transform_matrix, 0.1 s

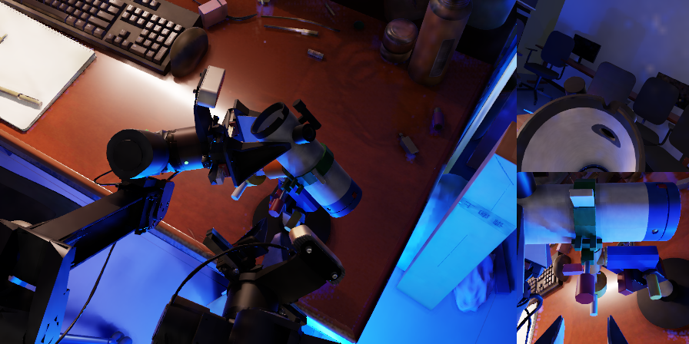R 269 7 230, 92 -17 -35, -38 -62 -69, 29. L 390 -8 269, 4 -97 22, -90 6 42, 56. Camera 2 -4 879, 48 4 -88, 2 -100 -3
right matrix: 0.104 -0.377 0.920 0.269 -0.765 -0.621 -0.168 0.007 0.635 -0.687 -0.353 0.230; gripper: 0.029
left matrix: 0.427 -0.904 0.041 0.390 0.218 0.059 -0.974 -0.008 0.878 0.424 0.222 0.269; gripper: 0.056

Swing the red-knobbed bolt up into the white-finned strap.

right matrix: 0.082 -0.370 0.925 0.278 -0.762 -0.621 -0.181 0.005 0.642 -0.690 -0.333 0.232; gripper: 0.030
left matrix: 0.426 -0.904 0.041 0.390 0.218 0.058 -0.974 -0.008 0.878 0.424 0.222 0.269; gripper: 0.015
